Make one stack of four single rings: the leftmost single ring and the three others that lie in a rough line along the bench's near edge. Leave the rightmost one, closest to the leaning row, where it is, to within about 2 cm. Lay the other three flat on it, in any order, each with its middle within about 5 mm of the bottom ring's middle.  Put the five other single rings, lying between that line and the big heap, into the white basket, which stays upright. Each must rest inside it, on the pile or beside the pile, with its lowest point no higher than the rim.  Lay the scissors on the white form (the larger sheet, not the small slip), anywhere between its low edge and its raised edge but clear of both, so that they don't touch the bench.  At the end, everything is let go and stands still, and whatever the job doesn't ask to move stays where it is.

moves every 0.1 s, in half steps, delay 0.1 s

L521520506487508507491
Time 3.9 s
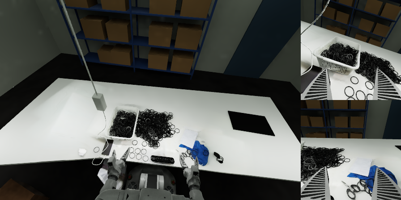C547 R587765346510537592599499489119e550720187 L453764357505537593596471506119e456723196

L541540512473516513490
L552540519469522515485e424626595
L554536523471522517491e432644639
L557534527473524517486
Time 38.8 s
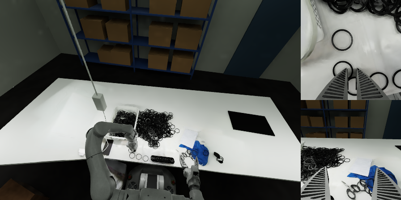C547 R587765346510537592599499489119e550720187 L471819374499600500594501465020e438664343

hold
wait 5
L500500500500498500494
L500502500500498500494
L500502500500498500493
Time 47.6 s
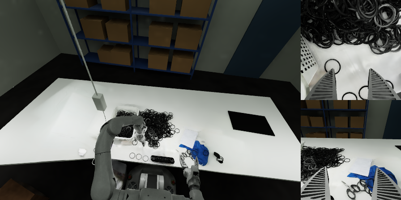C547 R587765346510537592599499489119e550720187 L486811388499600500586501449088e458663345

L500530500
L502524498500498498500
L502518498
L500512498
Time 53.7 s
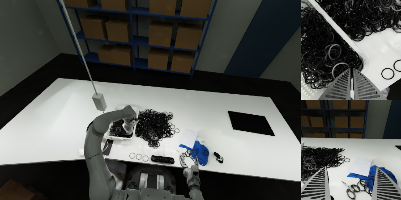C547 R587765346510537592599499489119e550720187 L457785403487599511565516425004e443647339

L477512516502502500497
L479514510
L483512508
L486510505
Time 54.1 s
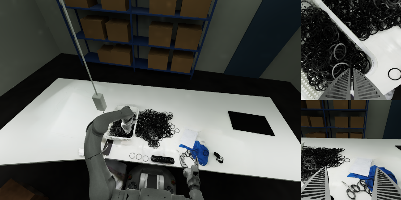C547 R587765346510537592599499489119e550720187 L453787405487598512564517425004e443648339

L488508505
L490506505500502500497
L490506505
L490506503
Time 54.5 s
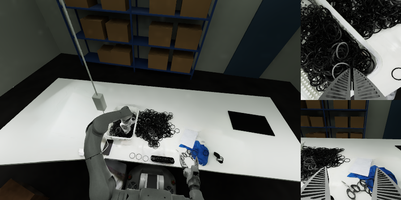C547 R587765346510537592599499489119e550720187 L450789407487598512563517424004e442649339

L490506503
L494504503
hold
hold
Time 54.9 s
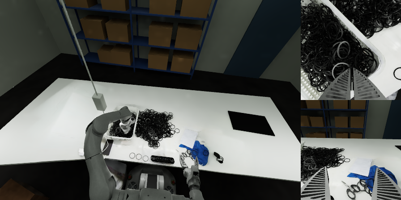C547 R587765346510537592599499489119e550720187 L449790407487598512563517424004e442650340

hold
hold
L498500500500500500518
L498498500500500502518
L523476470496502498514
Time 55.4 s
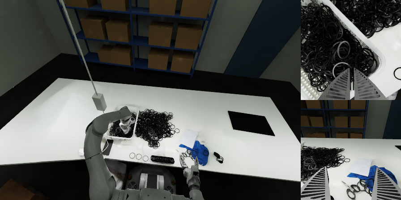C547 R587765346510537592599499489119e550720187 L449790407487598512563517424019e441649339

L548452437493504495500
L554460433495504492500
L545482442495504494500
L543494440496504496500
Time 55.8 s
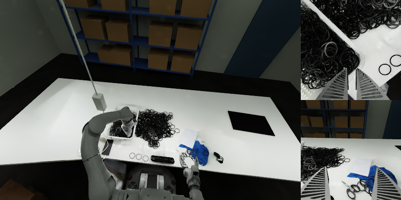C547 R587765346510537592599499489119e550720187 L458784396491599509562512422020e439644336

L527494461
L527496461496502498500
L538498450496502496500
L545500440495504494500
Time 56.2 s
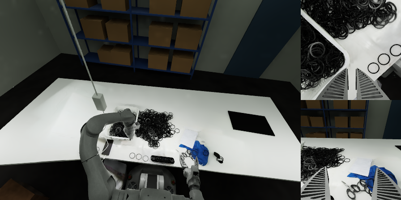C547 R587765346510537592599499489119e550720187 L466784385494600505560508421020e438642335

L531498461
L529510467498502498500
L536524458498502498500
L543534448
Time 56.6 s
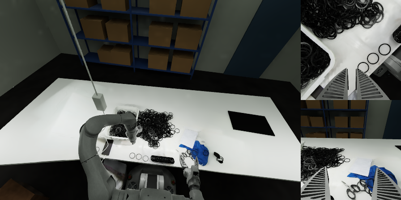C547 R587765346510537592599499489119e550720187 L472787377496600503559505420020e437642334

L529522463498502498500
L523530468
L529544463498502498500
L534554453
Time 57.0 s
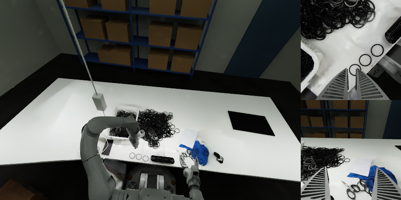C547 R587765346510537592599499489119e550720187 L478793370498600503559503419020e439645336

L521536468
L521536468498502498500e501528514
L527544461e501536516
L532554451496500498500
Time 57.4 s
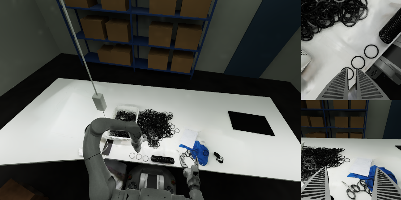C547 R587765346510537592599499489119e550720187 L483802364499600502558503419020e441650339

L523536464
L516536476
L514538483
L512540483
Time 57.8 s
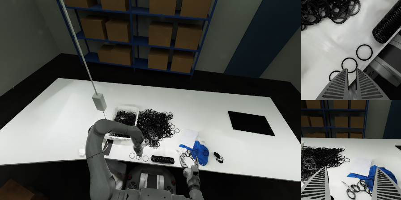C547 R587765346510537592599499489119e550720187 L487810358499600501558501419020e443656342

L509532487500502500500
L505526489
L503522492
L503518494e496520504
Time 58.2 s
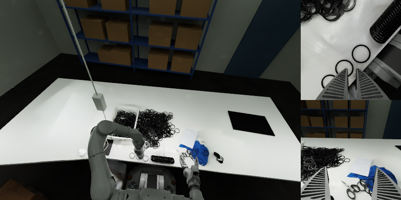C547 R587765346510537592599499489119e550720187 L488815356500600500557500418020e444660344

L502510498e494514503
L498510498
L496510500
L498510500
